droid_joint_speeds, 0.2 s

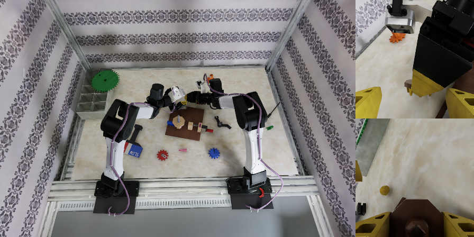R joints 16 130 77 16 -47 25, 479 -44 48, 32 86 -41, 41 -51 -75, 44. L joints -23 122 67 31 31 30, 458 -8 90, 49 -80 -35, -87 -40 -29, 61. Camera -177 22 957, 50 0 -87, -2 -100 -1

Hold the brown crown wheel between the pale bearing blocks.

[0.00, 0.01, -0.02, 0.02, 0.01, 0.01, 0.65, 0.00, 0.00, 0.00, -0.02, 0.02, 0.00, 0.33]
